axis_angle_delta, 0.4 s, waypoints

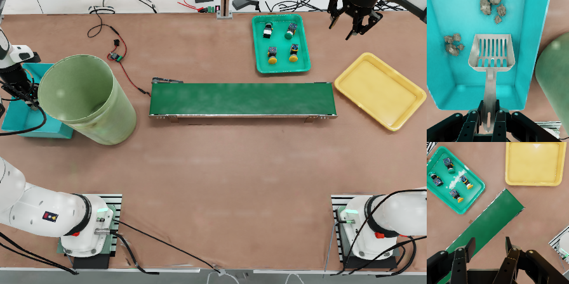R 493 -327 433, 0 0 -100, -71 -70 0, 55. L 405 747 168, -39 3 -92, -4 -100 -1, 22. Camera -47 29 1034, 32 2 -95, 0 -100 -2

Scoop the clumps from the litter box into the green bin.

right position: 0.0 0.0 0.0; rotation: -0.04 -0.15 0.99 0.1; gripper: 5.5
left position: 0.1 -0.3 -0.2; rotation: -0.89 0.35 0.29 0.2; gripper: 0.0
